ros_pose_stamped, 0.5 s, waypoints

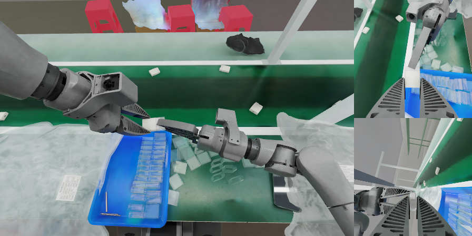R 539 -3 185, 28 96 1, 17 -4 -99, 17. L 534 48 196, 20 -40 -89, -98 -11 -17, 39. Camera 317 -57 585, 52 2 -85, 2 -100 -2
right_pose: {position: {x: 0.5390, y: -0.0035, z: 0.1855}, orientation: {x: -0.702, y: 0.041, z: -0.162, w: 0.693}}
right_gripper: {position: 0.0173}
left_pose: {position: {x: 0.5335, y: 0.0475, z: 0.1956}, orientation: {x: 0.713, y: -0.661, z: 0.218, w: 0.080}}
left_gripper: {position: 0.0388}

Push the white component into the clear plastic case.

right_pose: {position: {x: 0.5391, y: -0.0035, z: 0.1852}, orientation: {x: -0.702, y: 0.041, z: -0.162, w: 0.692}}
right_gripper: {position: 0.0137}
left_pose: {position: {x: 0.5332, y: 0.0639, z: 0.1934}, orientation: {x: 0.711, y: -0.664, z: 0.216, w: 0.082}}
left_gripper: {position: 0.0470}
